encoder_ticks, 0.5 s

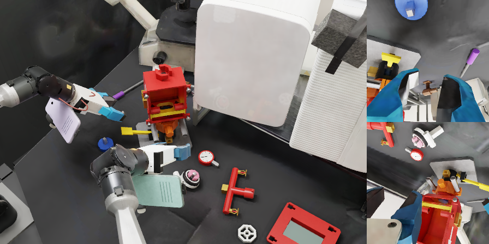R joints 55 68 -62 -35 63 -10, 333 -117 222, 67 4 -74, -36 89 -28, 45. L joints -8 87 -69 -6 47 -31, 429 159 102, 55 -16 -82, 31 95 2, 37. Camera -191 -482 1119, 53 34 -78, 54 -84 0
2668,2825,1348,1652,2760,1929,45,1962,3043,1268,1980,2588,1700,37

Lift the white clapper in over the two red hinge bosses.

2684,2871,1329,1643,2777,1827,46,2073,3097,1278,1897,2524,1837,37
